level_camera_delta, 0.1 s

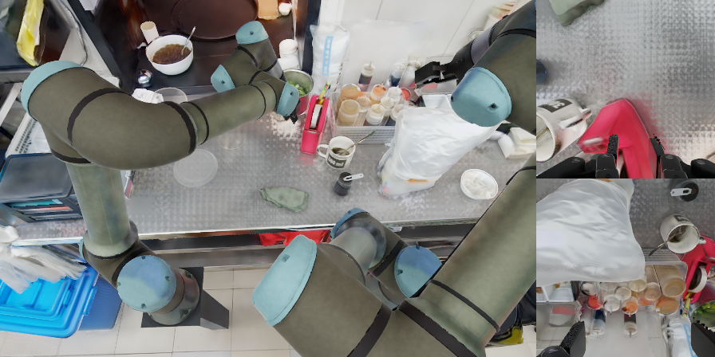R 372 501 523, -1 87 50, -100 0 -2, 88. L 56 775 668, 36 93 -10, -71 35 61, 30. Camera 920, -2 87 49, 100 2 0

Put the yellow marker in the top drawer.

L559485585524522468499
